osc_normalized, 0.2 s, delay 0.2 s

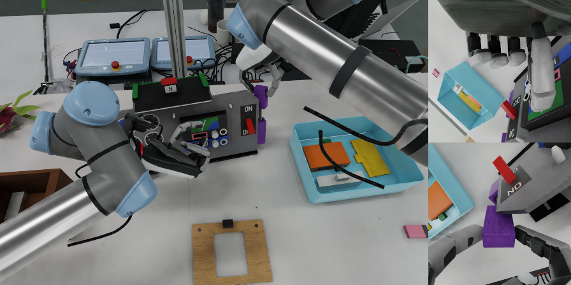R 757 -214 199, -20 -17 -97, 50 83 -25, 36, tips -6 78 237, -4 136 227, -24 81 150, -42 83 144, -64 89 139. L 647 -39 156, 75 -65 -14, -39 -26 -88, 32, tips 5 87 231, 2 142 223, 19 91 151, 38 92 152, 53 88 141. Camera 216 -44 794, 53 -4 -85, -6 -100 1

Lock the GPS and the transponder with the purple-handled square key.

[0.024, 0.002, 0.064, 0.000, 0.000, 0.000, 1.00, 0.000, 0.000, 0.000, 0.000, 0.000, 0.000, 0.000, 0.000, 0.000, 0.000, 0.000, 0.000, 0.000, 0.000, 0.000, 0.000, 0.000, 0.000, 0.000, 0.000, 0.000, 0.16, 0.000, 0.000, 0.000, 0.000, 0.000, 0.000, 0.000, 0.000, 0.000, 0.000, 0.000, 0.000, 0.000, 0.000, 0.000]
